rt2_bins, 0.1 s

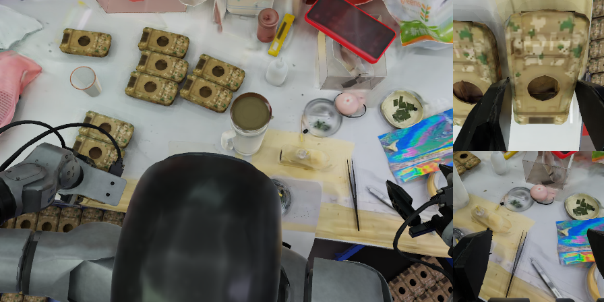R 168 -277 175, 75 34 -56, 39 -92 -3, 80. L 132 269 22, 3 7 -100, -98 21 -1, 50. Camera 34 -6 743, 25 3 -97, 10 -99 0

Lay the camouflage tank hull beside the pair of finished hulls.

0 128 128 128 128 128 128 0 130 127 129 128 127 128 54
